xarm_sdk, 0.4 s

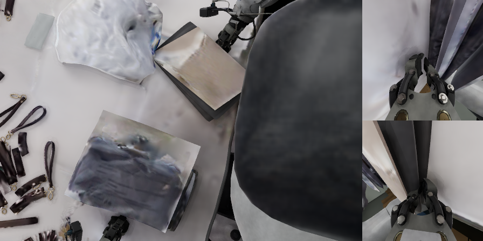R 213 -415 14, 31 52 -80, -41 -68 -61, 0. L 364 217 21, -11 -74 -67, -9 -66 75, 0. Camera 217 62 944, 6 -21 -98, -96 -27 0
right.set_servo_cartesian([213.1, -414.8, 14.1, -142.7, 0.2, -30.7])
right.set_gripper_position(0)
left.set_servo_cartesian([364.5, 217.5, 20.7, 131.7, 0.2, -8.3])
left.set_gripper_position(0)

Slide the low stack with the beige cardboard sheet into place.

right.set_servo_cartesian([216.0, -412.7, 15.1, -142.4, -0.1, -30.7])
left.set_servo_cartesian([364.5, 217.3, 20.7, 131.7, 0.2, -8.3])
